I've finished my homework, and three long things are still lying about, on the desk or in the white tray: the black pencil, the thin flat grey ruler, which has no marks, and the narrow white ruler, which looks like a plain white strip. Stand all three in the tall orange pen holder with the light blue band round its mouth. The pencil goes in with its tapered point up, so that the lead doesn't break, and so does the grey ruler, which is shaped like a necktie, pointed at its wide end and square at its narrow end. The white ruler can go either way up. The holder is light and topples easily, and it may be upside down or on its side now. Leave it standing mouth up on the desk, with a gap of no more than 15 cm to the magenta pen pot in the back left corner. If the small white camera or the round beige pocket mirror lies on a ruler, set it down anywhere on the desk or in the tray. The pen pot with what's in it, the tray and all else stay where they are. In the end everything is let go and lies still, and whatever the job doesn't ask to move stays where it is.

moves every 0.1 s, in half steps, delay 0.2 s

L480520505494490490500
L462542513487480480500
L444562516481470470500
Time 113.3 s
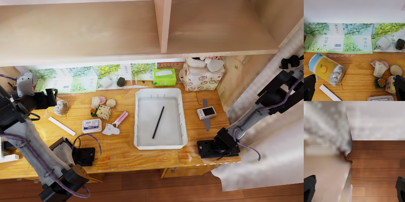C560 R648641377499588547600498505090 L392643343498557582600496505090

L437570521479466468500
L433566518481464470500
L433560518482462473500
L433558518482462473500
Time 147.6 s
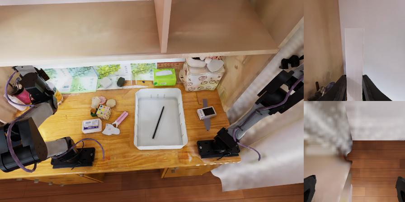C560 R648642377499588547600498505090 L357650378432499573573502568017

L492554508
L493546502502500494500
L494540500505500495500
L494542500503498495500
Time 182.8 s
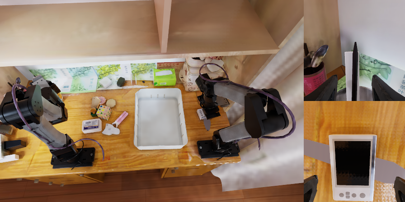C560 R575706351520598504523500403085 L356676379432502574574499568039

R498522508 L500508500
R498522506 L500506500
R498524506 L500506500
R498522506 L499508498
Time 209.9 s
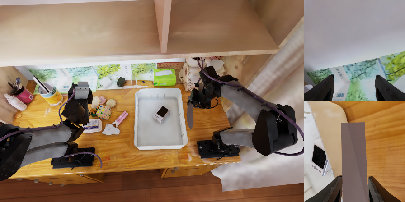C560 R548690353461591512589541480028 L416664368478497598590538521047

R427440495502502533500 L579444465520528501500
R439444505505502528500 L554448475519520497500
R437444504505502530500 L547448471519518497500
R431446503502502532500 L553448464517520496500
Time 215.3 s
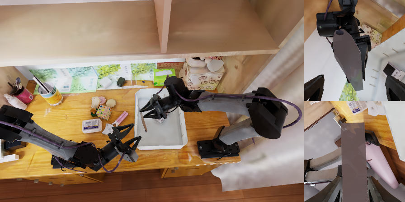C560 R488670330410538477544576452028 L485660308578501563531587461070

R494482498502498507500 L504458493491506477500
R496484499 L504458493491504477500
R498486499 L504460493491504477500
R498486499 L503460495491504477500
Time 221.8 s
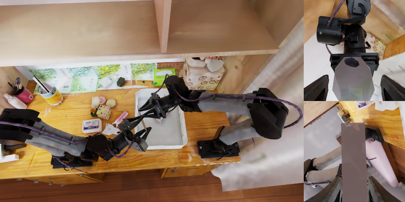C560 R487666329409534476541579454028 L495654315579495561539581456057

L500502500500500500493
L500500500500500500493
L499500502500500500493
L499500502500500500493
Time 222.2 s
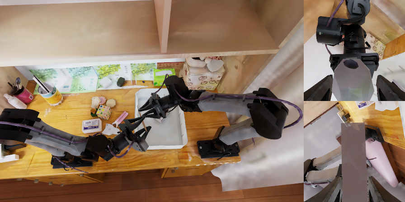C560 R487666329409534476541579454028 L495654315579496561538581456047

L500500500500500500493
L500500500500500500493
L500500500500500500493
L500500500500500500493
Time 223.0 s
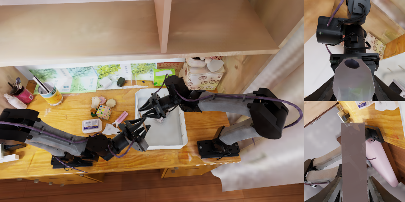C560 R487666329409534476541579454028 L495654315579495561539581456036

hold
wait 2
R502502501500500500536
R502502501500500500536
R502500501500500500520
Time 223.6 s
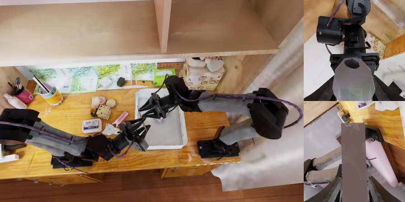C560 R487666329409534476541579454036 L495654315579496561539581456036

R502502501
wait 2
R521494506
R543486511
R553482512 L479492524499494496500
R555484510 L459484545496486491500
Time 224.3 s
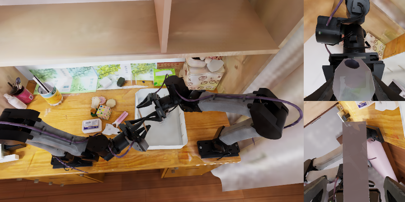C560 R488666329409534477541579454063 L496655315579496561538581456036

R549494500499494496500 L442478563495480486500
R536502495495494495500 L453482546497486489500
R525504492497494495500 L452490543496484491500
R515504491497494497500 L449494547496484491500
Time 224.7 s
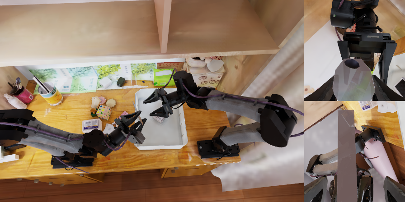C560 R496662332408533479539580454063 L489651323573491568548577459036

R510502492 L437490560497480487500
R507500496 L451492545497484489500
R507500498 L451492539497486489500
R507500498 L446490540497484489500
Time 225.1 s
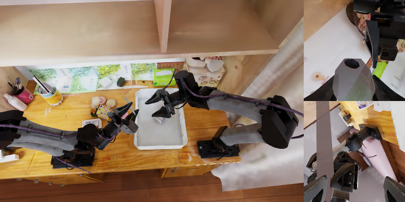C560 R497663332409534477541579454063 L482649331566488575556574463036

R507500498 L433488553497478487500
R507500498 L451496539496484491500
R507500498 L451504537496484493500
R507500498 L447506538496484493500
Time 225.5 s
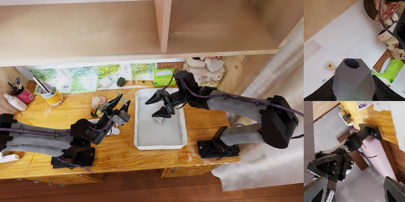C560 R497663331409534477541579454063 L472645338556483581566568469036

R506498500 L432502548497478489500
R504498499 L450502534498486493500
L453504531498486493500
L448504532498486493500
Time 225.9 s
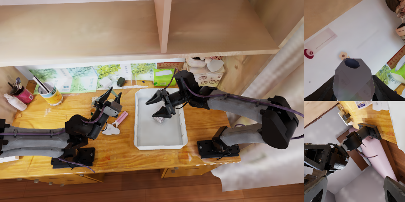C560 R497663331409534476542578454063 L461642346542479588576562478036

L434506541496480491500
L451508529495486495500
L452510525495486495500
L447512528495484495500
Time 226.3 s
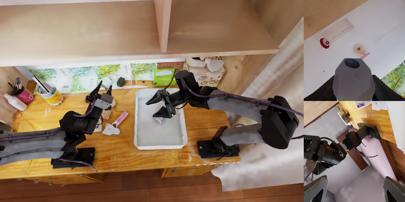C560 R498663331409534476542578454063 L452640352531476592582556487036

L430510538496478491500
L452512525495486495500
L455512521496488493500
L449512522496486493500
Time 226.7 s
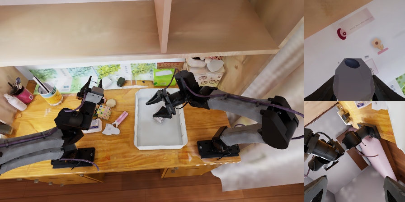C560 R498663331409534476542578454063 L441638357518473595587550498036

L430510529494480490500
L423510527495476488500
L425510526495478486500
L427508525495480486500
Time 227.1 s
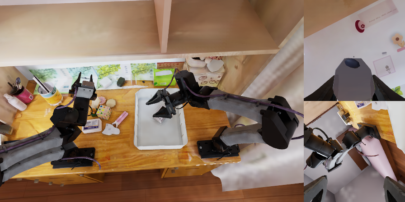C560 R498663331409534476542578454063 L428636361502471596590542511036

L426506522495480486500
L425504520496480484500
L428498516496480483500
L426494516498480483500
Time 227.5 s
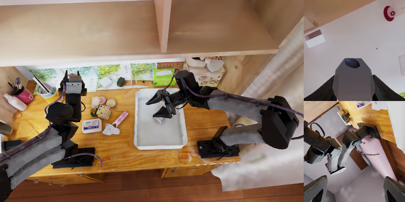C560 R498663331409534476542578454063 L413637364484472595590534525036

L424492513499478481500
L425494511499478481500
L423496509499480481500
L421498508499478481500
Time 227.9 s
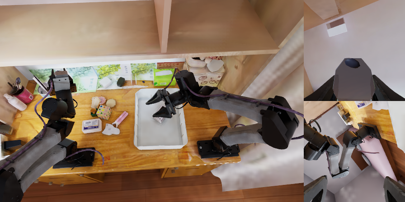C560 R497663331409534476542578454063 L401636366468473591589526538036

L423502509497480481500
L425508509497480481500
L428510506497482479500
L436512506497484481500
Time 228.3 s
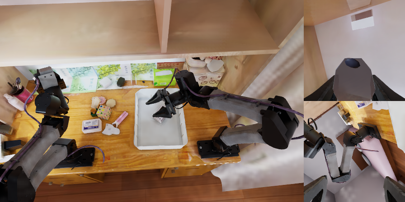C560 R497663331409534476542579454063 L385635366450476583583515554036

L455508507498490485500
L466510506498492485500
L472514505498492485500
L474514506495492486500
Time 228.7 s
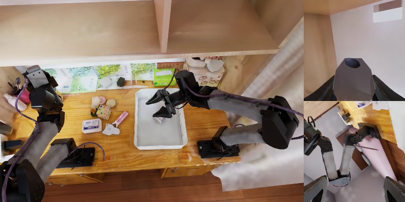C560 R497663331409534476542579454063 L375636366440481578578508562036

L476514504497492489500
L477510500497492489500
L479508501496492491500
L479506501498492491500
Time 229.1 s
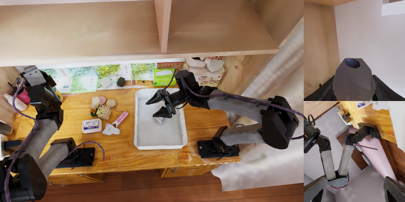C560 R497663331409534476542579454063 L371639366437485576576505564036

L481508501498492491500
L484508500496492493500
L488504499497494495500
L492500498497496497500
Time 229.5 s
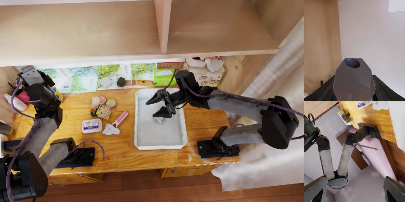C560 R497663331409534476542579454063 L369640367434488574575502566036

L494500498
L494500500
L494498498
L496496499
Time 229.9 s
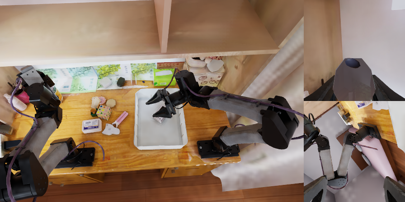C560 R497663331409534476542579454063 L368641366434489574574501567036

L498496501
L498496499
L498496499
hold
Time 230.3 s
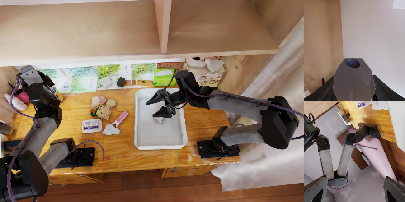C560 R497663331409534476542579454063 L368641366433489574574501567036

hold
hold
hold
hold
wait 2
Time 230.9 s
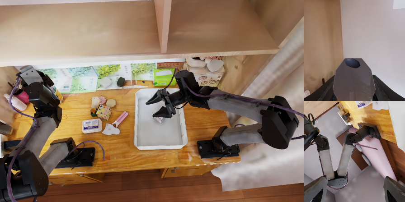C560 R497663331409534476542579454063 L368641366433490574574502567036

hold
hold
hold
L497518505495500495500
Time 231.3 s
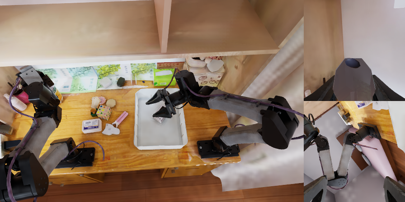C560 R497663331409534476542579454063 L368641366433490573574502568036

L494536509490500489500
L488556513484500483500
L483574516476500479500
L480586522474500475500
L479592526472502472500
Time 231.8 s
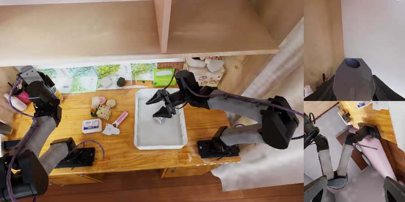C560 R497663331409534476542579454063 L366646367431498573573501569036

L480594530471504470500
L480594530471504470500
L482588530473504470500
L485584527475504471500
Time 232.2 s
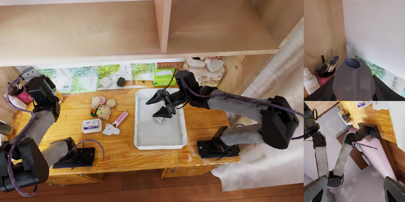C560 R497663331409534476542579454063 L363657370431515571572502569036

L491564518481504477500
L494554515485504479500
L495550513486504482500
L493546513488502484500
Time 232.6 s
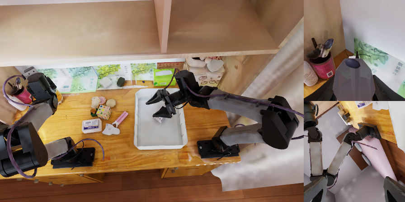C560 R497663331409534476542579454063 L360667374435532569573501569036

L494544509489502487500
L496538507490502489500
L496534507492502492500
L498526506494502492500
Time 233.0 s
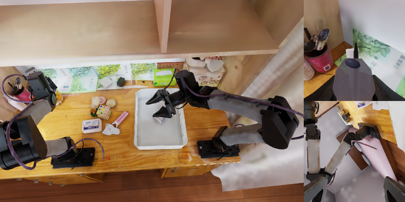C560 R497663331409534476542579454063 L359672375437540567573501568036

L497524505496502493500
L497524505496500493500
L494528507494500492500
L497528505494500492500
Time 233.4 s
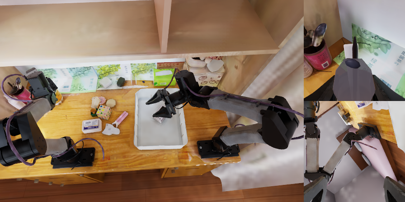C560 R497663331409534476542579454063 L358675376439543566574501568036

L497522503495500495500
L498516501
L498516499497500497527
L498514499497500497527
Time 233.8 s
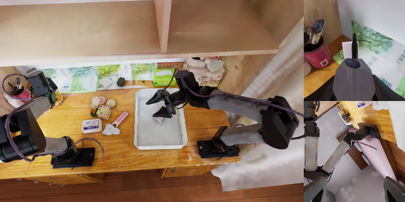C560 R497663331409534476542579454063 L358677377439546565573500568036

L498514499497500497516
L498514499
L498514499
L498514499
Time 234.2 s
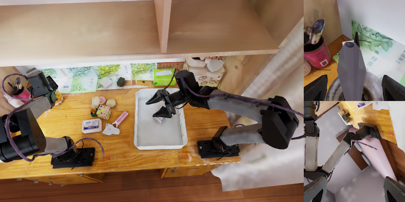C560 R497663331409534476542579454063 L358677377439546565573500568062

L500512500
L500508500
L500504500
hold
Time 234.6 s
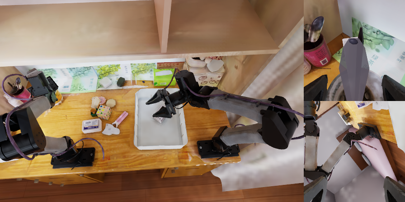C560 R497663331409534476542579454063 L358678377440547565573501568062

hold
L514486487
L527468474
L537444460
L543428453
L542422449
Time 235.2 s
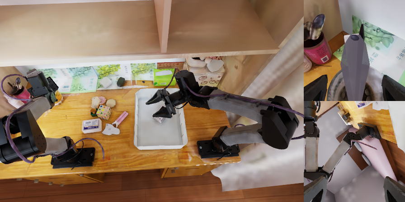C560 R497663331409534476542579454063 L359676375441548565574500568062

L541420445494496498500
L526452455492496498500
L513486466490496499500
L504520476486496498500
